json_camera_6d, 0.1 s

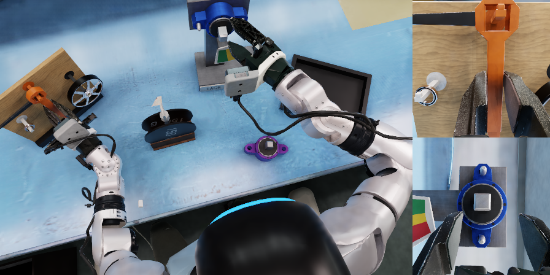R 51 -192 536, -64 -70 31, -2 -39 -92, 54. L -338 -67 626, -69 -72 -4, 70 -69 19, 14. Camera 720, 0 -28 -96
{"right": {"position": [0.051, -0.192, 0.536], "rotation": [-0.769, 0.596, -0.232, -0.021, -0.386, -0.922], "gripper": 0.054}, "left": {"position": [-0.338, -0.067, 0.626], "rotation": [0.164, -0.098, -0.981, 0.703, -0.686, 0.186], "gripper": 0.014}}

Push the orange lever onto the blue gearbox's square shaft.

{"right": {"position": [0.055, -0.164, 0.502], "rotation": [-0.703, 0.658, -0.269, -0.005, -0.383, -0.924], "gripper": 0.052}, "left": {"position": [-0.325, -0.059, 0.619], "rotation": [0.177, -0.095, -0.980, 0.705, -0.682, 0.194], "gripper": 0.000}}
